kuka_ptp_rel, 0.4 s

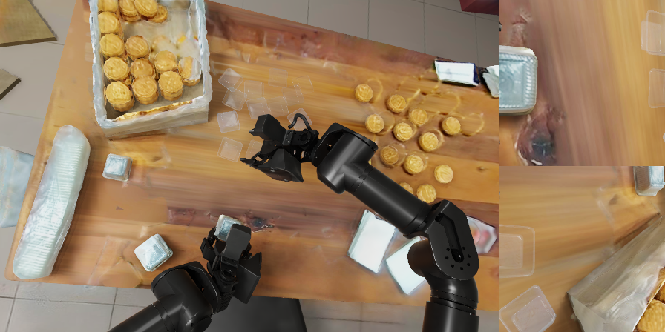R joints 94 -139 -78 -68 -73 33 27, 639 -199 104, 40 48 -78, 77 -64 0, 78. L joints -83 25 -108 -107 117 23 46, 428 -69 50, 44 -38 -81, -65 -76 1, 82. Camera 481 37 948, 12 -25 -96, -37 -91 19

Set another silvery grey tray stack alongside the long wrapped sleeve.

R: GRIP(78.7)
L: PTP_REL {A1 2.19, A2 -3.63, A3 -1.41, A4 6.35, A5 -2.74, A6 -0.49, A7 -3.41}
L: GRIP(76.2)
